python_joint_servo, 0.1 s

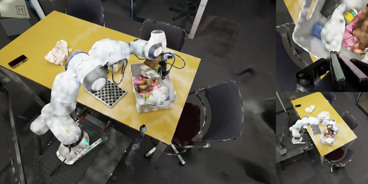R joints -14 28 -6 -88 -19 117 9, 637 -295 217, -9 -30 -95, 33 89 -31, 0. Camera -62 -489 1123, 47 26 -84, 52 -86 2
arm.servo_j([-0.248, 0.497, -0.104, -1.528, -0.325, 2.040, 0.151])
arm.gripper.move(0.000)

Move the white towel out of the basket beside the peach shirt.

arm.servo_j([-0.239, 0.525, -0.105, -1.541, -0.328, 2.058, 0.195])
arm.gripper.move(0.040)
